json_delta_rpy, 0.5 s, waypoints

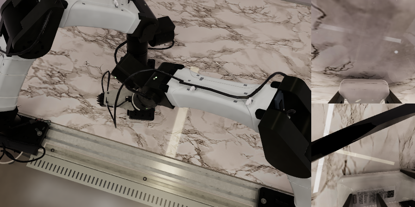R 151 82 37, 8 33 -94, 95 25 17, 31. L 225 100 15, -35 -6 -94, 22 -98 -2, 51. Camera -101 -39 701, 39 9 -92, 28 -96 2

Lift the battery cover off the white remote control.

{"right": {"position": {"x": 10.8, "y": 3.3, "z": 4.4}, "rotation": {"roll": 0.2, "pitch": -1.8, "yaw": -0.1}}, "left": {"position": {"x": 0.4, "y": -0.2, "z": -5.2}, "rotation": {"roll": 0.2, "pitch": -0.2, "yaw": -0.5}, "grip": 0.32}}
